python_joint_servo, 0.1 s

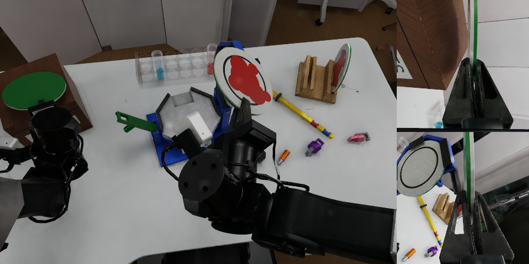R joints 63 108 -74 -3 -76 -27, 312 -71 312, 95 -28 -10, -7 -55 83, 6. L joints -17 112 -39 -53 43 -93, 441 313 190, 87 43 -23, 29 -6 96, 6. Camera 72 32 721, 45 -6 -89, -13 -99 0
right.servo_j([1.094, 1.879, -1.284, -0.051, -1.333, -0.471])
right.gripper.move(0.006)
left.servo_j([-0.305, 1.952, -0.680, -0.921, 0.744, -1.619])
left.gripper.move(0.006)

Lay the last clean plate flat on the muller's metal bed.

right.servo_j([0.933, 1.777, -1.273, 0.014, -1.220, -0.260])
right.gripper.move(0.000)
left.servo_j([-0.464, 1.944, -0.787, -0.801, 0.868, -1.388])
left.gripper.move(0.000)
